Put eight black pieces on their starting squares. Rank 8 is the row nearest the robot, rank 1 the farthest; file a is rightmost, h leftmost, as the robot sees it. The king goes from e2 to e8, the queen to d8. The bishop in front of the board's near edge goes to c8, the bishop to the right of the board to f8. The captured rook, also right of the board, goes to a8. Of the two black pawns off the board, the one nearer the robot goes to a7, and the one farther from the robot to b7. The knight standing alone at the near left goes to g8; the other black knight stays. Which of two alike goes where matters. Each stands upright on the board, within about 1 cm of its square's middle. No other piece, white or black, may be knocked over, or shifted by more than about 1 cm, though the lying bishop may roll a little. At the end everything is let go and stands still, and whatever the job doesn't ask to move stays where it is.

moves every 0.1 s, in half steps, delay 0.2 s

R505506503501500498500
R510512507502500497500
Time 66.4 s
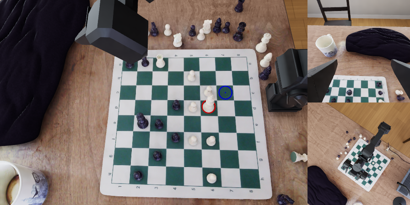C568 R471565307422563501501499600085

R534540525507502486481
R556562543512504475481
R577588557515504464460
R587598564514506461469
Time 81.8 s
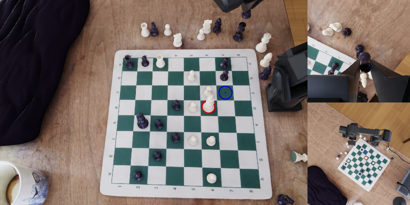C568 R541621349499600501587500550013

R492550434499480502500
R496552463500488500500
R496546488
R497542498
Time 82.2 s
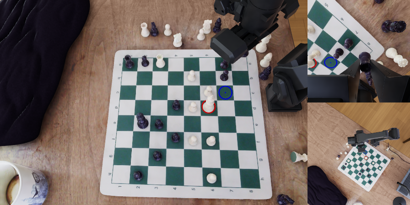C568 R540628332500600500577500564013

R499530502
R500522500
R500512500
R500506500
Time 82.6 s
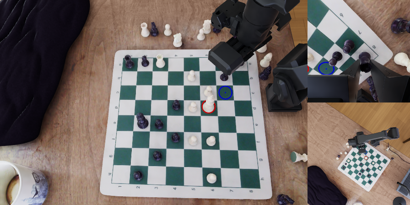C568 R539636330499600500575500566013

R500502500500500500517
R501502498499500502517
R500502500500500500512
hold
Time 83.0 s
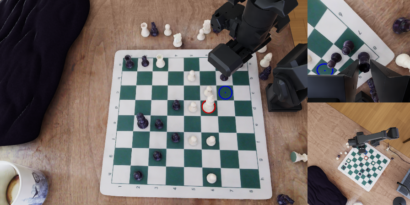C568 R539637330499600500575500566025

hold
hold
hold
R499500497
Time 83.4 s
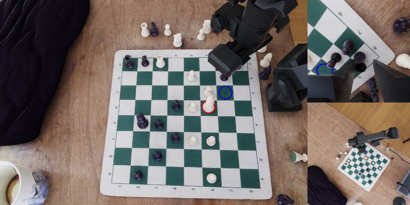C568 R539638330500600500575500566028

R496500495
R495502494499500502493
R493502495499500502493
R493502495500500500492
R493502495
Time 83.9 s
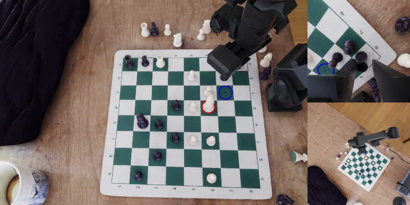C568 R539638330499600500575500566022

R497500498500500500489
R498500499500500500493
R500500500500500500494
hold
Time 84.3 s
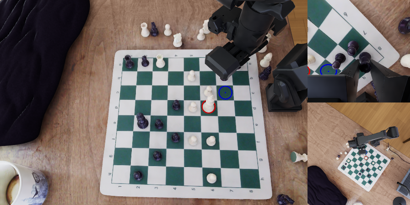C568 R538638329499600500575500566015

hold
hold
R500500500500502500504
hold
